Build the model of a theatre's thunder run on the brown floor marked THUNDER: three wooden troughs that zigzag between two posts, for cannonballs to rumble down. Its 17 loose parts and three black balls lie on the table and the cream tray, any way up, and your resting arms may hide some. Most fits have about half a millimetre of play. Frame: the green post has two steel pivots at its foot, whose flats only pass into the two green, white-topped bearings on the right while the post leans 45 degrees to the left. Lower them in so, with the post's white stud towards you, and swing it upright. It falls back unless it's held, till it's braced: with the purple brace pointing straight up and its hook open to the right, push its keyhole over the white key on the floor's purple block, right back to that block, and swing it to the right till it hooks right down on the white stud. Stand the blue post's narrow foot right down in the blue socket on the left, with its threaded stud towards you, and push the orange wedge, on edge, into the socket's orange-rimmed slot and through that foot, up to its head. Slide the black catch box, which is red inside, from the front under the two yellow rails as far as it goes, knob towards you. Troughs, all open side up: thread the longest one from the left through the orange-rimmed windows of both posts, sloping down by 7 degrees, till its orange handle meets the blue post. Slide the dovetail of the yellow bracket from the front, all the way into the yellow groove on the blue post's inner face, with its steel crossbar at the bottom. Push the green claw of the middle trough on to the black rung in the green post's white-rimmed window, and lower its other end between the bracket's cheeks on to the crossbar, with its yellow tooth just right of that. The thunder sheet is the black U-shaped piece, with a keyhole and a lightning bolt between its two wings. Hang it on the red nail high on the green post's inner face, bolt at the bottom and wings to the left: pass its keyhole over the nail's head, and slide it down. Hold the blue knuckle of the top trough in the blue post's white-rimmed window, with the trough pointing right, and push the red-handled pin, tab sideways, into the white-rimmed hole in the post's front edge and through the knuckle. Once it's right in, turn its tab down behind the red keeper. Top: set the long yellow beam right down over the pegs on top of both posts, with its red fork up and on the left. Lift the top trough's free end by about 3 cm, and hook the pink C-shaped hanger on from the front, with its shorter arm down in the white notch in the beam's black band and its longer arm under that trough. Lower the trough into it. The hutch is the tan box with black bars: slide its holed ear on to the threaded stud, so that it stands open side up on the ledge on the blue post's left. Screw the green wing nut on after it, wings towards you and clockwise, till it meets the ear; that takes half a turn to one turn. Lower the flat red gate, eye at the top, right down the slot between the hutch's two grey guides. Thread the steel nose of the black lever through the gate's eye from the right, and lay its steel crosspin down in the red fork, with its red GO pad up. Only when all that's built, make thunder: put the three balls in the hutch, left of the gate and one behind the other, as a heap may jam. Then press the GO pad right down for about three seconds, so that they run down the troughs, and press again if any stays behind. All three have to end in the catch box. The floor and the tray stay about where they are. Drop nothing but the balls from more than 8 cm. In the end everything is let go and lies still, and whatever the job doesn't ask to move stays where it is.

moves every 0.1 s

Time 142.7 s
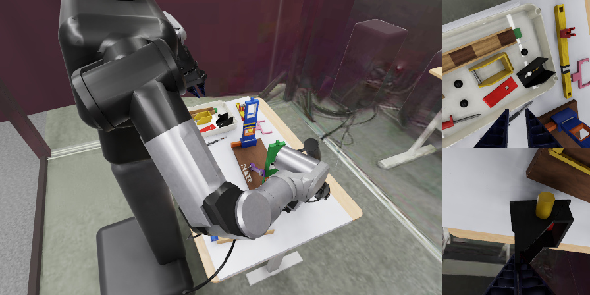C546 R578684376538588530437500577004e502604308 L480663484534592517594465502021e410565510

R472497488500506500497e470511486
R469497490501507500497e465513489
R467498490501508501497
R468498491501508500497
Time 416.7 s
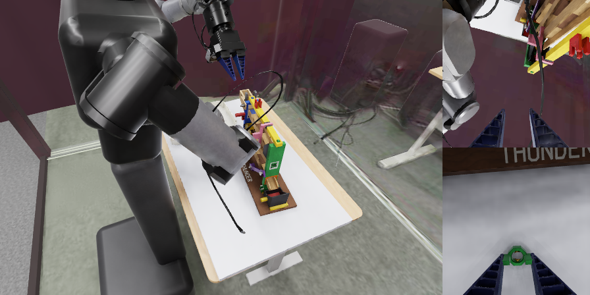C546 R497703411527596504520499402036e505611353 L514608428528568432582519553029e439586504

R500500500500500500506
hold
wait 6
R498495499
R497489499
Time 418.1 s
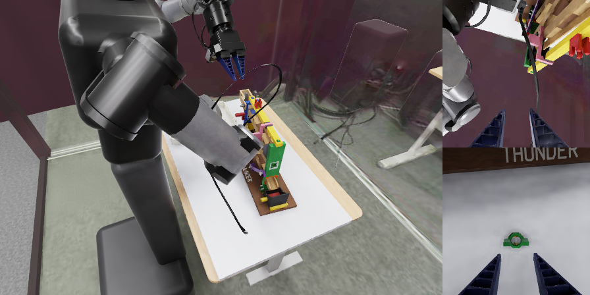C546 R494695410527596504520499402039e507610352 L514608428528568432582519553029e439586504

R499491500
R500496501
hold
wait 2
R504494497
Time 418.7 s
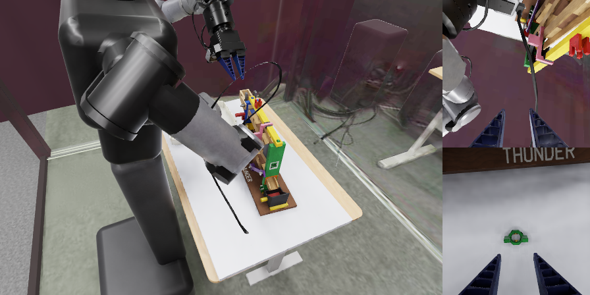C546 R494693410527596504520499402039e508609351 L514608428528568432582519553029e439586504

R507489494501499500500
R515479486501498498500
R520470480501497498500
R526464476501497498500
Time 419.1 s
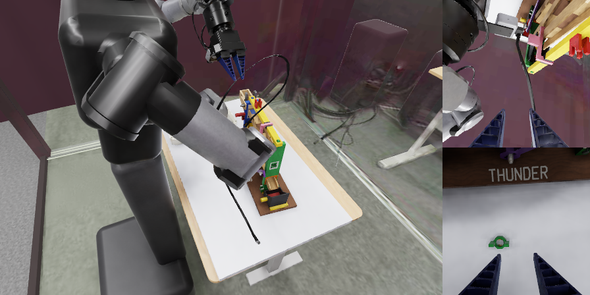C546 R501684403528596506522499402039e514605344 L514608428528568432582519553029e439586504

R528462474502496497500
R530464471502496497500
R530466469501496497500e523465463
R525475476501497497500e518468471
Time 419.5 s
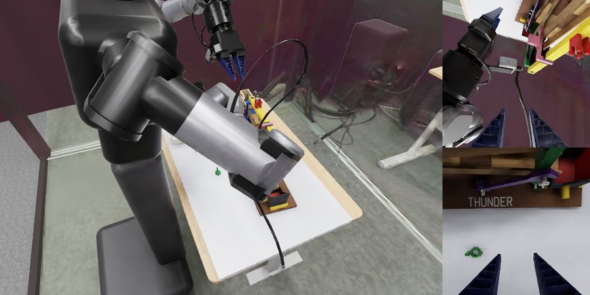C546 R513670390532594508527500404039e523594330 L514608428528568432582519553029e439586504

R517484485501497498500
R510490488
R509492491501499499500
R508493493
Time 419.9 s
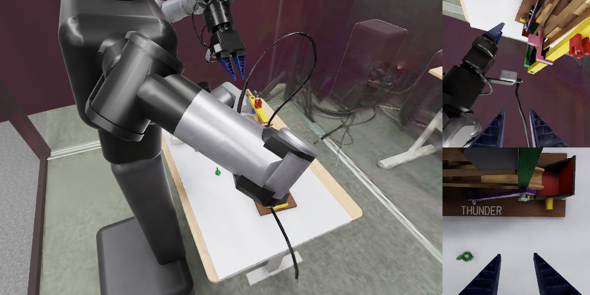C546 R517666385533594510529500404039e525587323 L514608428528568432582519553029e439586504

R507495494501499499500
R505496496
R504497496e504490497
R504497496500499499500e505489498
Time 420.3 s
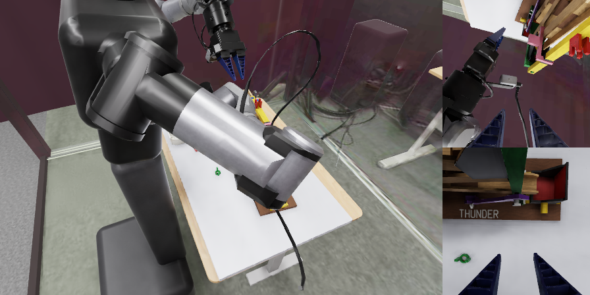C546 R519664384534593511529500404039e526584321 L514608428528568432582519553029e439586504

R505497495
R504497496
R502498497
hold
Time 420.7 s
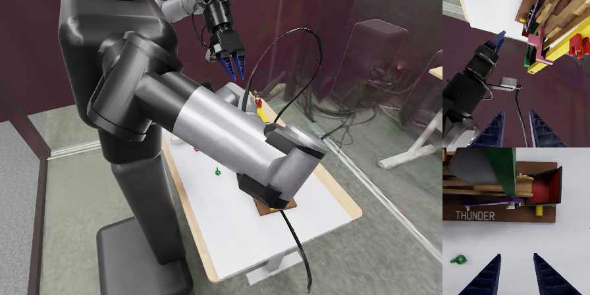C546 R520664382535593511530500405039e527582319 L514608428528568432582519553029e439586504

hold
hold
hold
R503500496 L500502500502502499517
R504500492 L499503500503503498517
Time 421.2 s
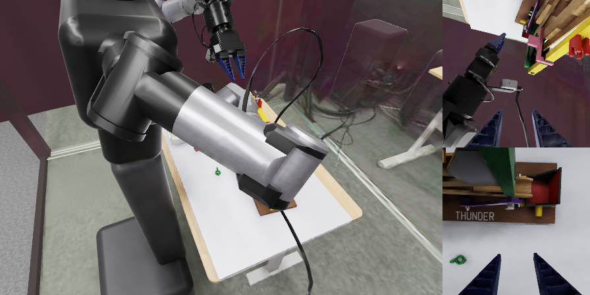C546 R521663381535593511530500405039e526581317 L514609428527569433583518552040e439586504

R508500482 L497507499506507495511
R510501474 L495510498509510493500
R512501469 L493512497510512493500
R510501469 L492514497511513492500
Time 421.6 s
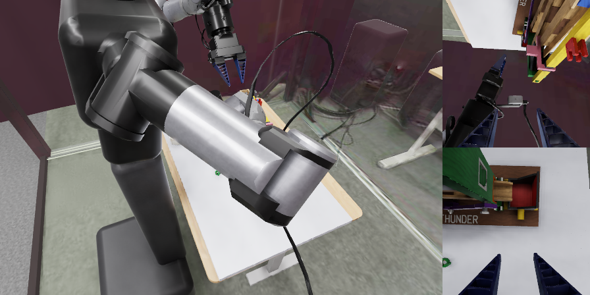C546 R526663371535593511530500405039e524574308 L512614428525575439591503541046e440585504

R507501477 L491516496511514492500
R503501485 L489516495511515492500
R500501493 L489517495511515493500
R500502497 L489519495510515493500
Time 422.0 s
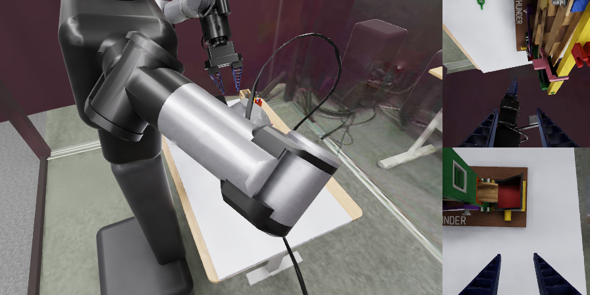C546 R528663366535593511530500405039e522570302 L507621427522582447597487521046e442586504

R499502499 L488520495510516494500
R499501499 L487521495510516494500
R499501499 L488522494510516494500
R499501499 L487523494510516495500
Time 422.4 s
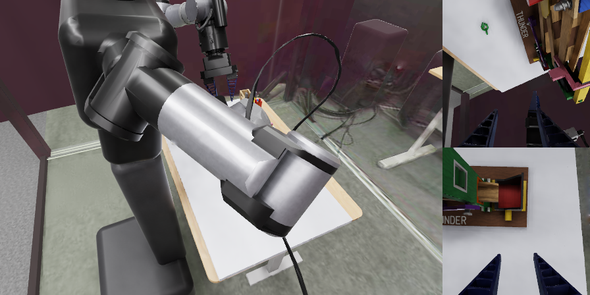C546 R527663366535593511530500405039e522570302 L503630426518587455597477496046e444587503

R499501499 L487523493510516495500
R499501499 L488524493509517495500
L488526493509517496500
L489527493509517497500
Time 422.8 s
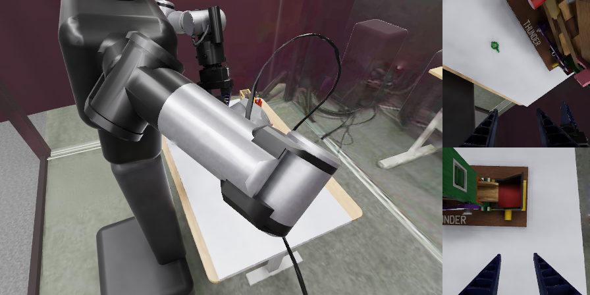C546 R527663366535593511530500405039e522570302 L498641424515592464591473470046e447590500

L489527492509518497500
L491528493509517497500
L491530493509517498500
L492530492509517498500
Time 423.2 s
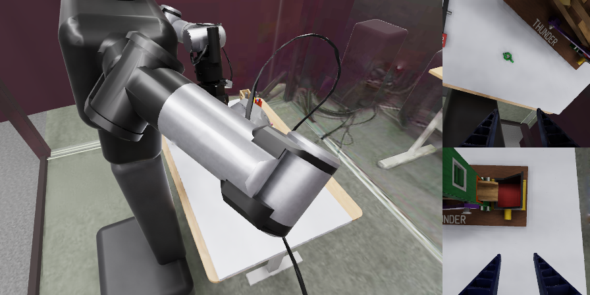C546 R527663366535593511530500405039e522570302 L494652422511596473579475445046e451593496

L493531492509518499500
L494532491508518499500
L497533491508517499500
L498534491508517500500
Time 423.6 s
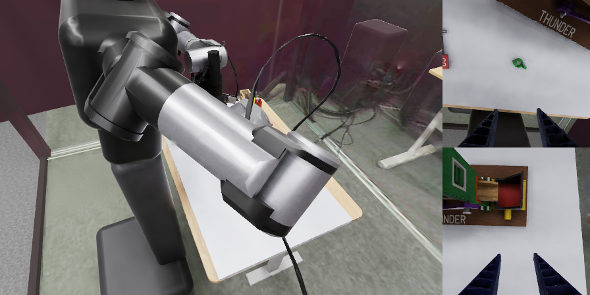C546 R527663366535593511530500405039e522570302 L492666419507598482562482424046e457597489

L500535490508518500500
L501535490508518501500
L501520494505510501500
L504519495504509500500
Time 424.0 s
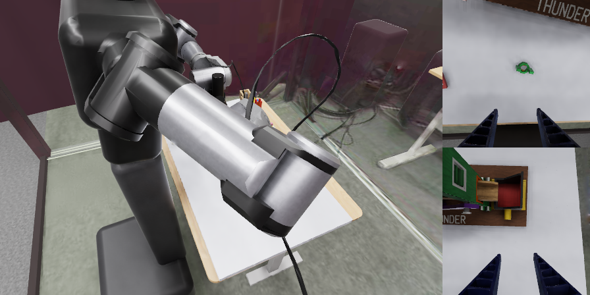C546 R527663366535593511530500405039e522570302 L492677416503599490545489411046e463600481

L506524493505512500500
L504523492505511501500
L505518495504509501500
L505515495503508500500
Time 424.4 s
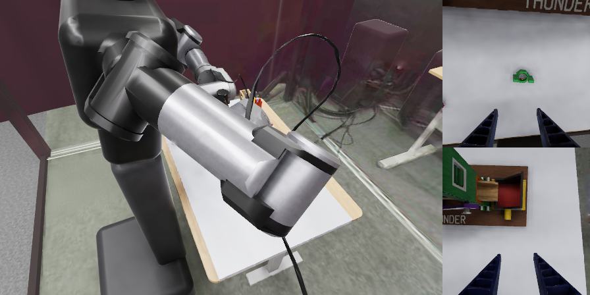C546 R527663366535593511530500405039e522570302 L494685413501600495531495405046e467602474

L505513495502506500500
L504511496502505500500
L503509497502504500500
L503506497502504500500
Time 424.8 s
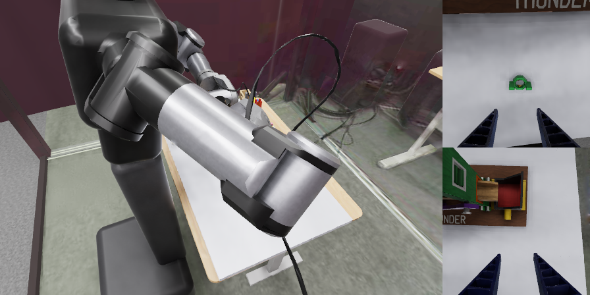C546 R527663366535593511530500405039e522570302 L495690412500600498525498403046e469603470

L503505498501503500500
L503506497501503500500
L503507497501503501500
L503505497501503500500
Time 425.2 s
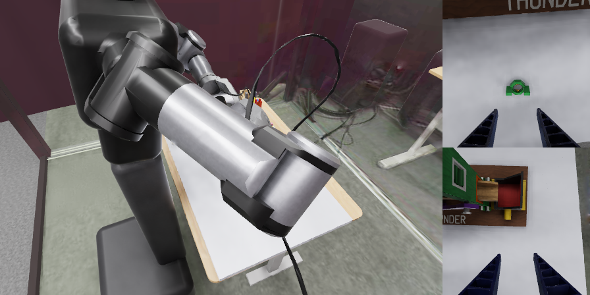C546 R527663366535593511530500405039e522570302 L495692411500600499521499402046e470603467

L502502499
hold
L502500499
L502500499
L501500498
L501500498
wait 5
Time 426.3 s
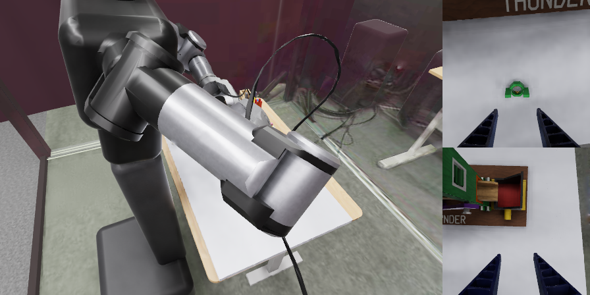C546 R527663366535593511530500405039e522570302 L496692411500600500520500402046e471603466

hold
L501508500
L501514500
L499515501
L498512500
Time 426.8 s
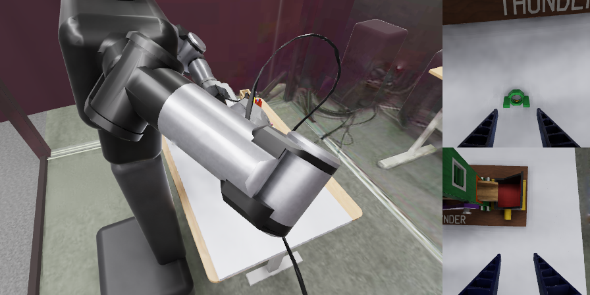C546 R527663366535593511530500405039e522570302 L497697411501600500520500402046e470604465

L498510500
L497509500
L498508500
L498508500
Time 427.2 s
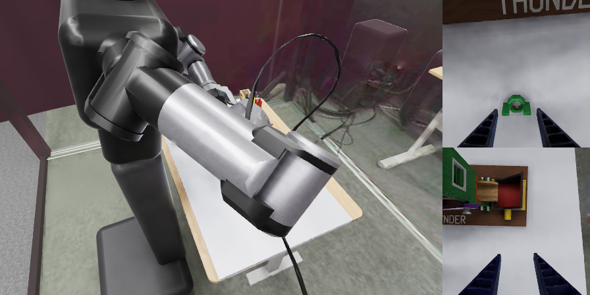C546 R527663366535593511530500405039e522570302 L496700411501600500520500402046e470605464

L498508500
L498507500
L498504500
L498502500
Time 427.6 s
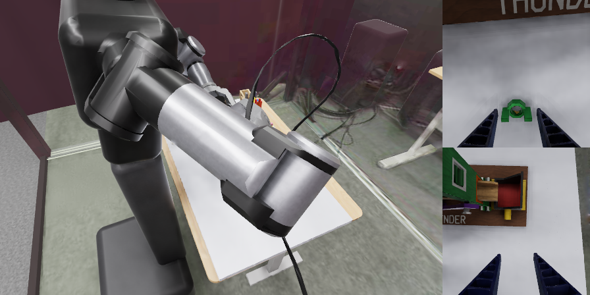C546 R527663366535593511530500405039e522570302 L496702411501600500520500402046e469606463

L498501500
L498501500
L498501500
L498501500
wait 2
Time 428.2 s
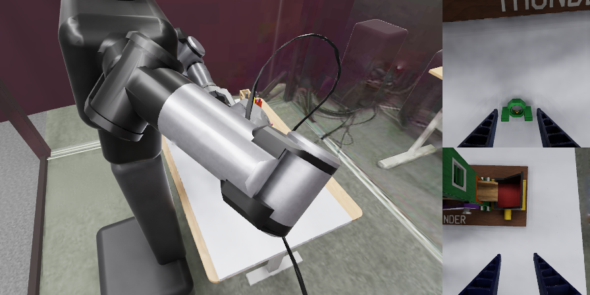C546 R527663366535593511530500405039e522570302 L496702411500600500520500402046e469606463

L500500500500499500460
L500500500500499500460
L500500500500500500467
L500500500500500500469
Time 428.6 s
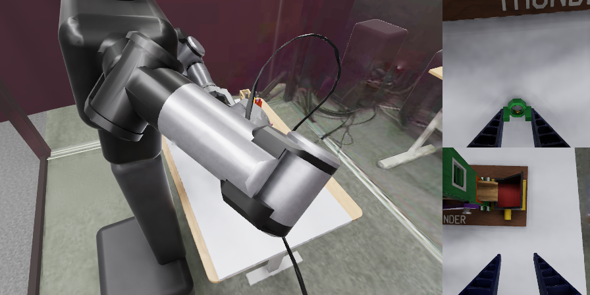C546 R527663366535593511530500405039e522570302 L496702411500600500520500402032e469606463

L500500500500500500469
L500500500500500500469
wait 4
R506498501500499500495 L501499501
R512495503500500500495 L501498502
R524488508502501500500 L502494504
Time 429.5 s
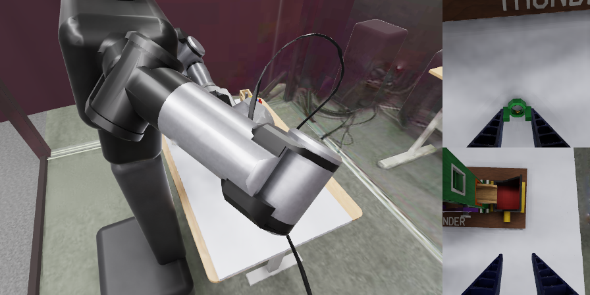C546 R530662367533594511530500405034e523568302 L496702411500600500520500402032e469606463

R531484511 L502491505
R529485509 L503491504
R527484511504501499500 L503488502
R529482513505501500500 L503484502
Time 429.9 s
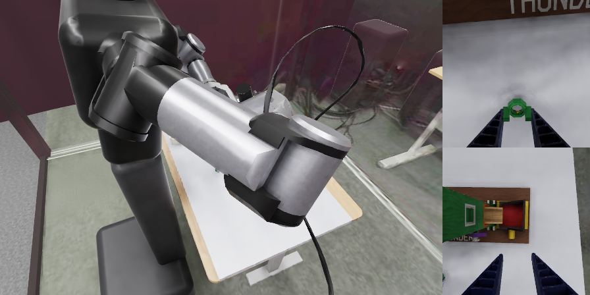C546 R540657370533593514529504404034e524563302 L496698412500600500520500402032e470604466

R534479514505502499500 L504481503
R536474520509503501500 L503471503499500499490
R538469523512504502500 L504461503498501498490
R536466525514505502500e497491494 L506451503496502496490
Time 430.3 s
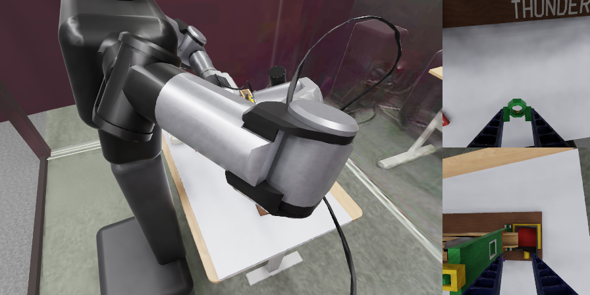C546 R553647378531592525525518405034e524557302 L497686414501600498520498402032e471600472

R529466527516506503500e496494494 L507446504495503495490
R519473522515506504500 L508452504495503494490
R512478517513504504500 L509459503494503494490
R507482515511504504500 L507463504494503494490
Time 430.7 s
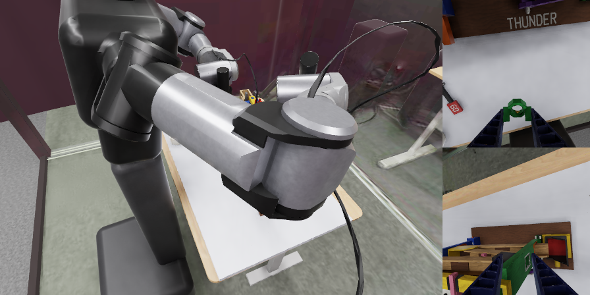C546 R559637387527587541517538409034e522555299 L499668416508599490515489402032e470592482

R506482515511504504500 L509462505494504493490
R503483515512503505500 L508462504493504492490
R502484513511503505500 L510463505493504491490
R500485513511504505500 L509463505492505491490
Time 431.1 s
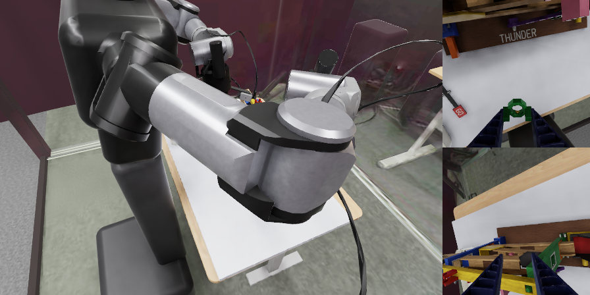C546 R560630393523581554509553416034e521554298 L503653418518596480508478403032e466586491

R498485514512504505500 L510463505492505491490
R497486512511503505500 L509466506493504491490
R495486512511502506500 L508467505492504490490
R494485514512503507500 L509465506491504489490
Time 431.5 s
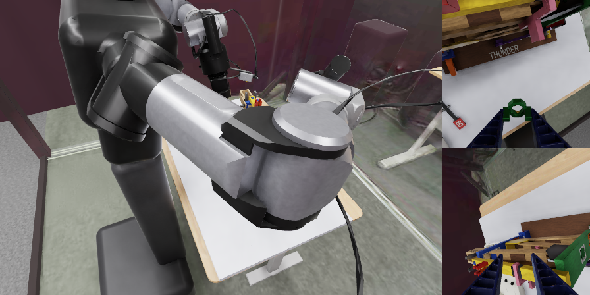C546 R557625399519573566500567426034e519554296 L507639420529590467497466406032e459579500

R495488511510503506500 L508471505493503491490
R492488511511502506500 L508471505493504490490
R489486513513502508500 L509467506491505488490
R492490509509502506500 L507476506494503491490
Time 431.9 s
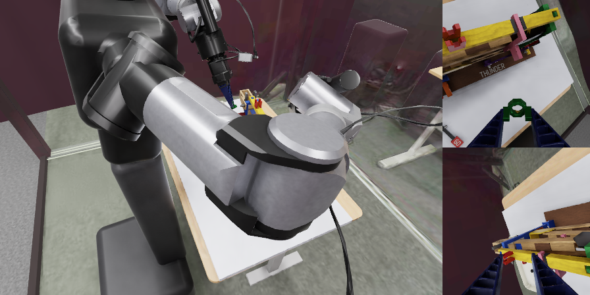C546 R554620404514563576490577438034e517557294 L510627422539580456486457411031e448573507

R490490510510502507500 L507476505494503490490
R483486514514502510500e492518494 L509469505491504487490
R478487515515501512500 L512468508490504485490
R476487514515501512500 L511470507490504485490
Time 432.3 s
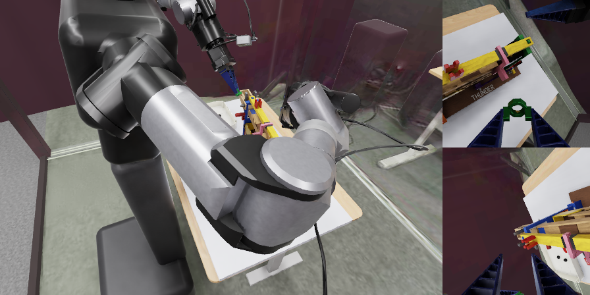C546 R547615409508549587477585454034e514564291 L514615423550565443471450418031e436568511

R474488513514501512500 L510474507491503485490
R471489512514500513500 L510476507491502485490
R467492509513499512500 L508482504491502486490
R465495506512499512500 L508487504492502486490
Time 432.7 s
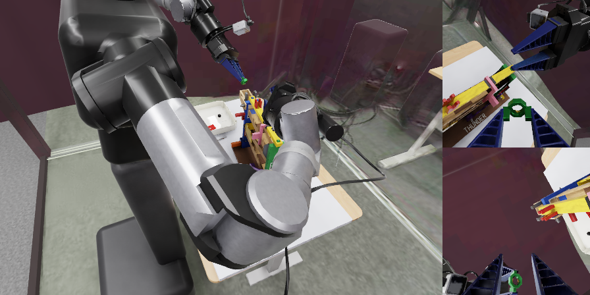C546 R534612414500532595461587470034e508574289 L518606424559544432455448427031e426566512

R475497504508499508500 L505493503495501491490
R476500500506499506500 L504500501495500492490
R474501499506499505500 L503502497494501490490
R473502498506499505500 L502504498494500492490
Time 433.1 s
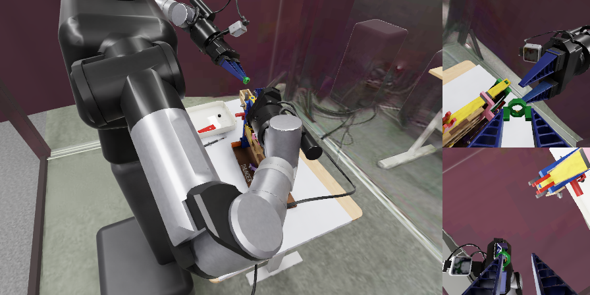C546 R524612414496523597454586478034e501581288 L519606424563530428446450432031e422572511

R483501498504500503500 L500508497495500494490
R490501498 L499511495496500495490
R493500499 L498512495497500497490
R495499500501500500500 L499509496498500497490
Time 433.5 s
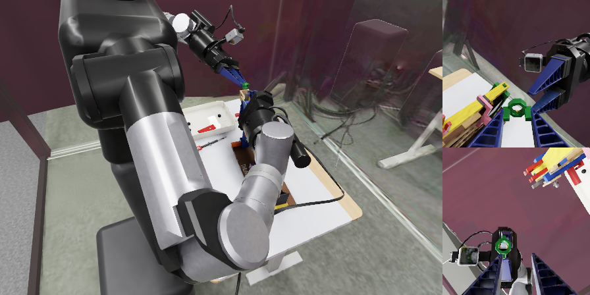C546 R519613414496521598452585480034e497584286 L519610422565522427442452434031e418582507

R496499500 L499507497
R498499500 L499506498499500499490
L499506498
L499506498
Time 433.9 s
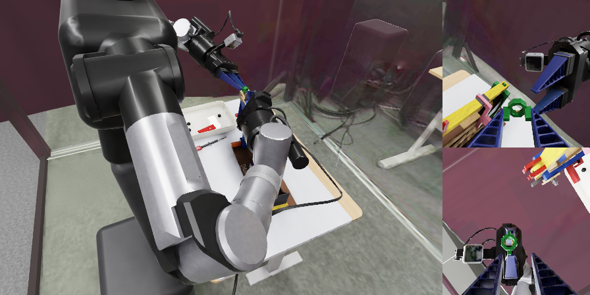C546 R518613414496520598451585480034e497584286 L518612421565521427441452435031e416587505

L499506498499500499490
L498505498
L499502499
hold
